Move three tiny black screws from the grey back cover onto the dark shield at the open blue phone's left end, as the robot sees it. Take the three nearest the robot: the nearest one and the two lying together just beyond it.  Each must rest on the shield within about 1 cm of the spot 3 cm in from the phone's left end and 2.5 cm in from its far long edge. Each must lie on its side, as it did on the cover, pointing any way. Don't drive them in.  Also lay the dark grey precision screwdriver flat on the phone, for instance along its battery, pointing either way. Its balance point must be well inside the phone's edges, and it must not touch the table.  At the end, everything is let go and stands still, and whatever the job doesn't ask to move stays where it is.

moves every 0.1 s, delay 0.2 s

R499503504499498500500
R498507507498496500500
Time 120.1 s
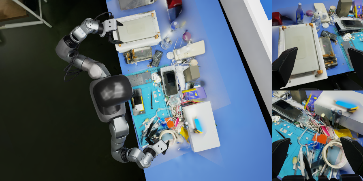C588 R536754203556557560569508428082e477750179 L484734330582558499501498400082e415722306

R495516518496489500490
R493524527494483501490
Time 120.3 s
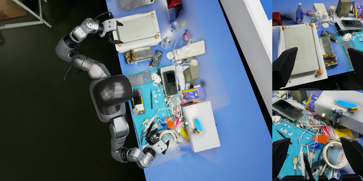C588 R535754204555557561570508429082e477751179 L484734330582558499501498400082e415722306

R491530533492479501487e490495498
R491531535491478500492e493492495
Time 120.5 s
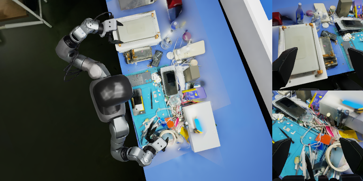C588 R534758209549559564576507436073e476751180 L484734330582558499501498400082e415722306

R489531538493477501488
R490530539494477500491
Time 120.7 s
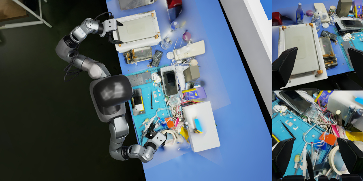C588 R532764213541564565583504444066e475750179 L484734330582558499501498400082e415722306

R489532537493478501488
R490533535492478501492
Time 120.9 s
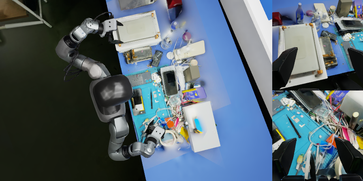C588 R530769220531566569590503456058e475750179 L484734330582558499501498400082e415722306

R490533535492478501488
R489534535492478501491
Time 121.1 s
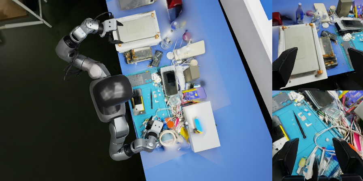C588 R529774226522569569595502468051e478750178 L484734330582558499501498400082e415722306

R488533533492479501488
R487532531492480501492
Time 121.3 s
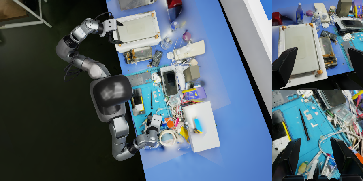C588 R527781234510573568599501484041e484750179 L484734330582558499501498400082e415722306

R489527525493483501492
R491522520495486501495
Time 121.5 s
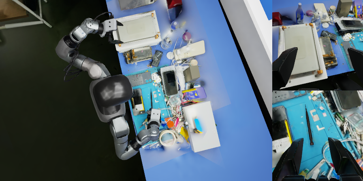C588 R525785238504575566600501493036e488751180 L484734330582558499501498400082e415722306

R493514512496491501500
R496508507498495500500
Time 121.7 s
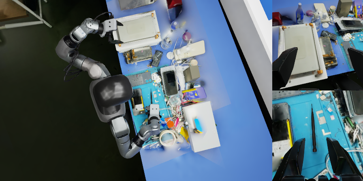C588 R523789242498577564600502502032e491752182 L484734330582558499501498400082e415722306

R498502504
R501500502
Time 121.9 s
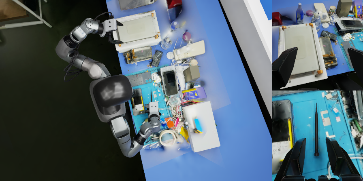C588 R522792243494578562600503505031e493752183 L484734330582558499501498400082e415722306

R502498502
R502498502
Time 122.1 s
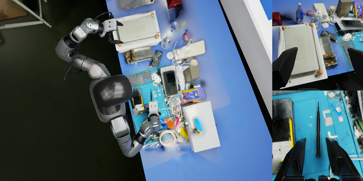C588 R522792243494578562600503505031e493753183 L484734330582558499501498400082e415722306

R502497503
R502497503
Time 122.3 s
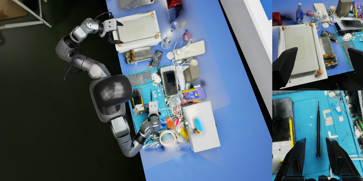C588 R522792243494579562600504505031e493753183 L484734330582558499501498400082e415722306

R502497503
R502497503
R502497502
R502497502
R502497502
R501497502
R501497502
R502497502
R502497502
R502497502
R502497502
R502497502
R502497502
R502497502
R501498502
R501498502
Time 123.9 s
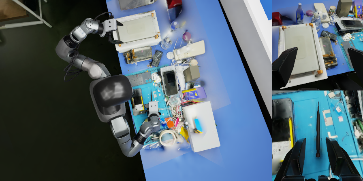C588 R522792243494578562600503506031e493753183 L484734330582558499501498400082e415722306

hold
hold
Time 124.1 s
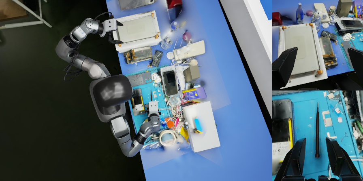C588 R522792244495578562600502506031e493753183 L484734330582558499501498400082e415722306

hold
hold
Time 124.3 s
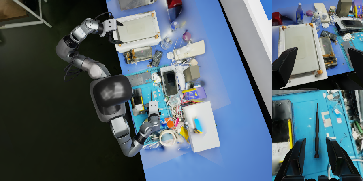C588 R523791244495578562600502506031e493753183 L484734330582558499501498400082e415722306

R500505501500500500492
R501510502500500500492
R502517503
R503521504500501500500
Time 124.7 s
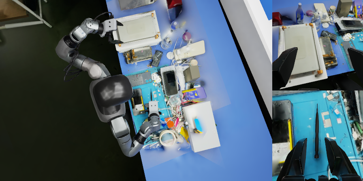C588 R523792244495578562600502506024e493753183 L484734330582558499501498400082e415722306

R501520504
R500517503
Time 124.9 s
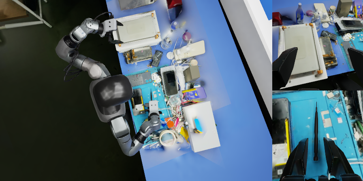C588 R523796245496578563600501505024e493754184 L484734330582558499501498400082e415722306

R499513502
R499510502
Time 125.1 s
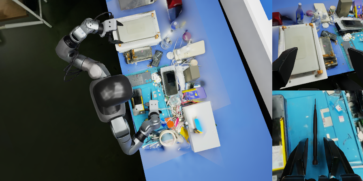C588 R523799246496578563600502504024e493755185 L484734330582558499501498400082e415722306

R499507501
R499504501
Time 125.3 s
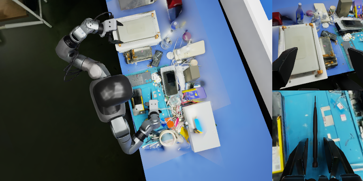C588 R523801246496578562600501504024e492756186 L484734330582558499501498400082e415722306

R499503500
R499503500
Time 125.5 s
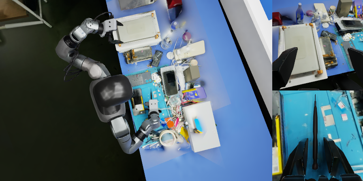C588 R524801246496578563600501505024e492756186 L484734330582558499501498400082e415722306

R499502500499500501492
R499502499499500501492
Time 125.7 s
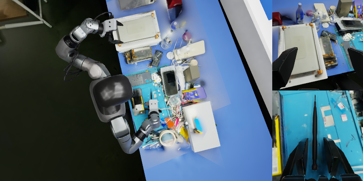C588 R524801246496578563600501505024e493756186 L484734330582558499501498400082e415722306

R498502499499500502487
R497502499499500502489
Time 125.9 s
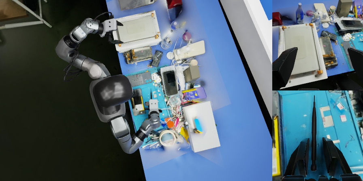C588 R524801247497578563600500505017e493756186 L484734330582558499501498400082e415722306

R497502499499500501492
R497503499500500501493
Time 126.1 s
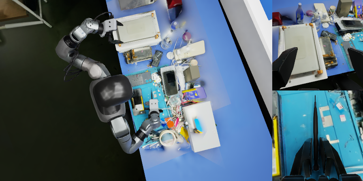C588 R524801247497578562600500505009e493756186 L484734330582558499501498400082e415722306

R497502499500500501495
R497502499500500501495
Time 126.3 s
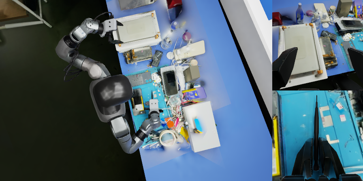C588 R524801247497578562600500504009e493756186 L484734330582558499501498400082e415722306

R498502499
R498503499
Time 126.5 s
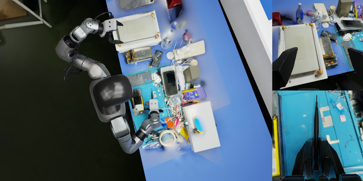C588 R524801247497578563600500505009e493756186 L484734330582558499501498400082e415722306

R498503498
R498502499
R497502498
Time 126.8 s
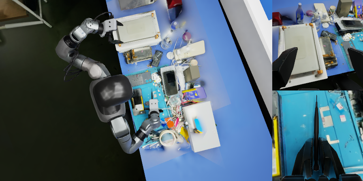C588 R524801247497578563600500505009e493756186 L484734330582558499501498400082e415722306

R497503498
R497503499
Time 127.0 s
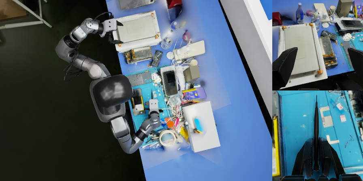C588 R524801247497578563600500505009e493756186 L484734330582558499501498400082e415722306

R498502499
R498503498
R498503499
R498502499
R498502499
R497502499
R498503498
R498503498
R497503499
R497502499
R497502498
R497503498
R498503499
R498503499
R498502498
R497502498
R497502499
R498502499
R498498498
R498493498
R490482496499498501492
R483473495500495501492
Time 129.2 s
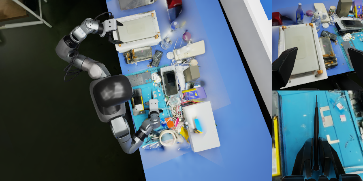C588 R524800246497578562600501504009e493756186 L484734330582558499501498400082e415722306

R468479491500491501492
R459489490501488501492
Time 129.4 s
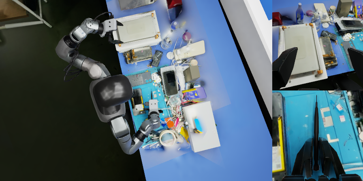C588 R522796245496579561600500507009e492754184 L484734330582558499501498400082e415722306

R454496489501486500492
R455497490502485499492
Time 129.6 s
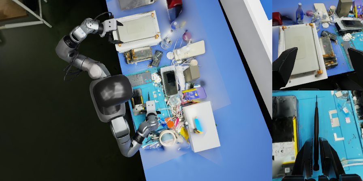C588 R515794242491579561599503512009e488752181 L484734330582558499501498400082e415722306

R468503493501489498492
R480509497501493498492
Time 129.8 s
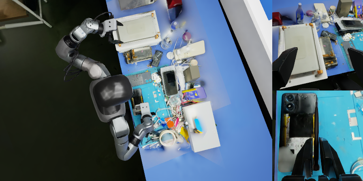C588 R506794240485579560598504520009e484749178 L484734330582558499501498400082e415722306

R490512500501496499492
R493514499
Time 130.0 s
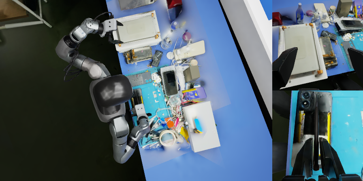C588 R503795239484578560597501525009e482747177 L484734330582558499501498400082e415722306

R495509500
R495506500
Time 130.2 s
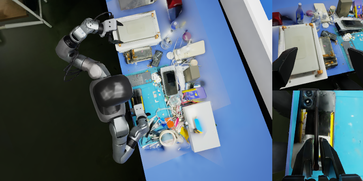C588 R502797239484578560597500526009e481747177 L484734330582558499501498400082e415722306

R495503500
R496502500
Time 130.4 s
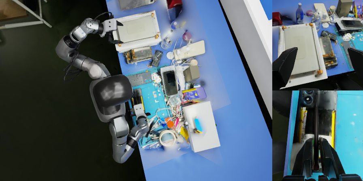C588 R502798239484578560597500526009e481747177 L484734330582558499501498400082e415722306

R496502500
R496501500
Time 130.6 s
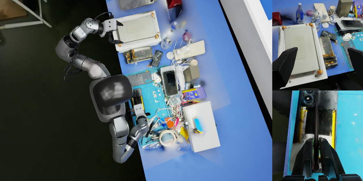C588 R502798239484578560597500526009e481747177 L484734330582558499501498400082e415722306

R495501500
R495501500
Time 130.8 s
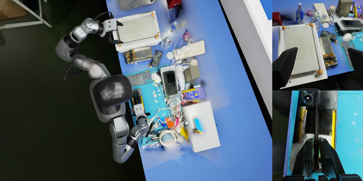C588 R502798239484578560597500526009e481747177 L484734330582558499501498400082e415722306

R495501500
R496501500
R496501500
R496501500
R496501500
R496501500
R496501500
R497501500
R498500500
